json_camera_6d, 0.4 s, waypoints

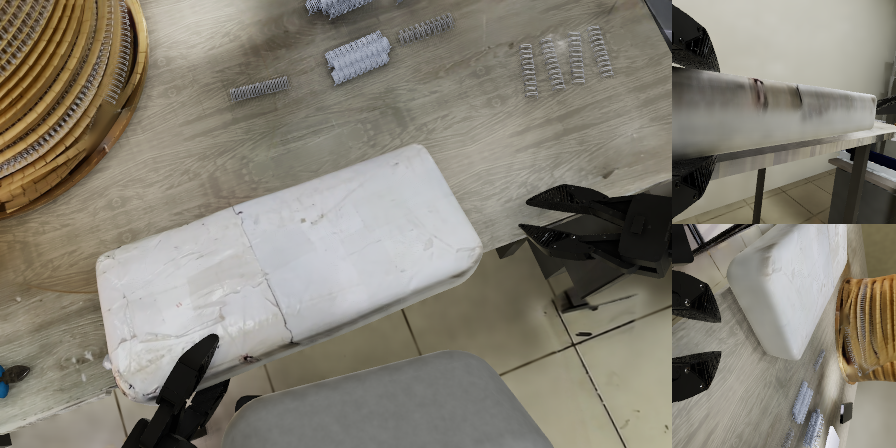R 245 -10 832, -80 -17 57, 36 -90 24, 29. L -138 148 808, 46 -82 34, 9 42 90, 72. Camera 869, -4 -27 -96
{"right": {"position": [0.245, -0.010, 0.832], "rotation": [-0.473, -0.400, -0.786, 0.364, -0.900, 0.239], "gripper": 0.029}, "left": {"position": [-0.138, 0.148, 0.808], "rotation": [0.881, 0.389, -0.269, 0.088, 0.425, 0.901], "gripper": 0.072}}

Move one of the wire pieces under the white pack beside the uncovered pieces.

{"right": {"position": [0.245, -0.010, 0.831], "rotation": [-0.471, -0.400, -0.787, 0.364, -0.900, 0.239], "gripper": 0.028}, "left": {"position": [-0.158, 0.086, 0.755], "rotation": [0.822, 0.185, -0.539, 0.240, 0.746, 0.621], "gripper": 0.045}}
